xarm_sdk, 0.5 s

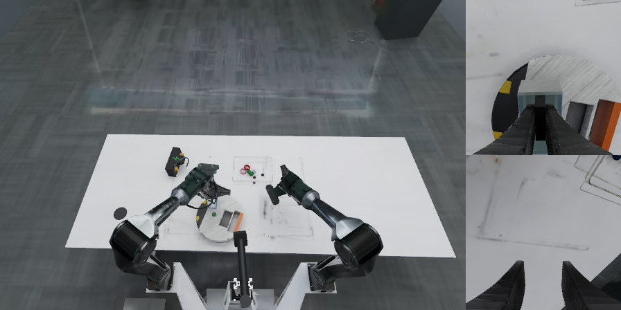R 316 -210 148, 40 -23 -89, 87 39 29, 30. L 271 113 159, 18 -8 -98, -12 -99 6, 8. Camera -110 8 1059, 53 2 -85, 1 -100 -2
right.set_servo_cartesian([316.1, -209.6, 148.4, 161.7, 21.0, 107.4])
right.set_gripper_position(263)
left.set_servo_cartesian([271.5, 113.1, 159.3, 176.7, -10.8, -6.2])
left.set_gripper_position(69)

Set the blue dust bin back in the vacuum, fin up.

right.set_servo_cartesian([316.2, -209.6, 148.7, 161.7, 21.0, 107.4])
right.set_gripper_position(265)
left.set_servo_cartesian([230.5, 67.0, 144.0, 179.0, -9.0, -16.6])
left.set_gripper_position(0)
